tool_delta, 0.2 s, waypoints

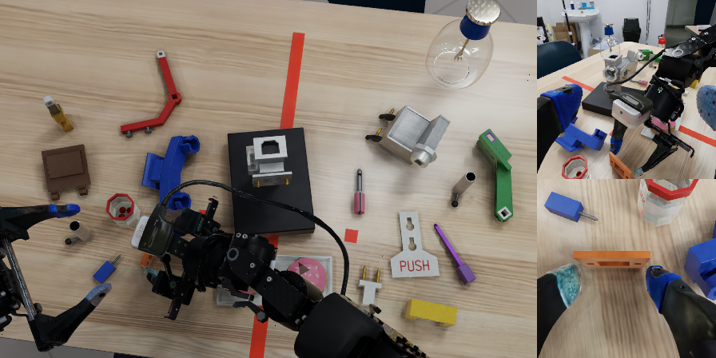R -157 873 187, -67 71 22, 31 0 95, 50. L -200 683 152, 90 -6 44, 44 0 -90, 91. Camera 895, 0 95 32, 100 0 0

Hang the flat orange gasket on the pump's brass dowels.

R505499495500500500487 L500500500500500500500
